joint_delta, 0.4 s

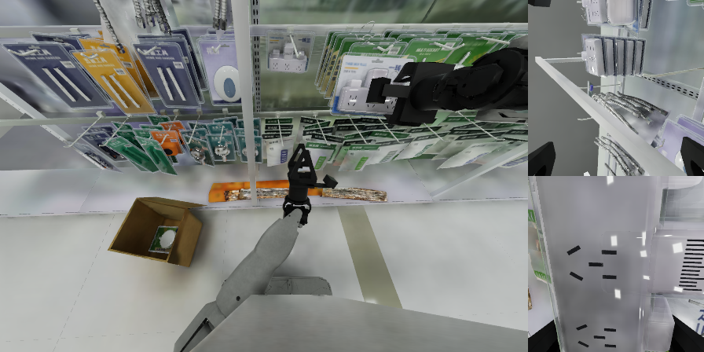R joints 16 -126 -19 134 -57 -48 0, 533 -254 924, 79 -4 -62, 61 -7 79, 71. L joints -3 5 -38 -106 -95 34 -40, 470 -51 809, 60 -4 80, 80 -6 -60, 89. Torso joints -608. Base. Camera 160 59 1164, 54 0 -84, 0 -100 0

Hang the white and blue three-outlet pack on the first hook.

R608379367490280468369461 L497499500501500500500501 B500500500
